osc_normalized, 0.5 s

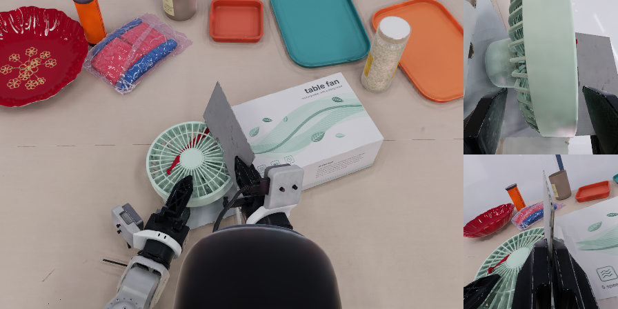R 349 15 128, 91 42 -2, 39 -86 -34, 2. L 331 98 61, 95 -30 -8, 5 -11 99, 63. Camera -60 14 815, 52 2 -85, 5 -100 1

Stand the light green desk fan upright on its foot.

[0.019, 0.009, 0.000, 0.004, -0.002, -0.020, 1.00, 0.002, -0.036, 0.004, -0.009, 0.060, 0.186, -0.57]
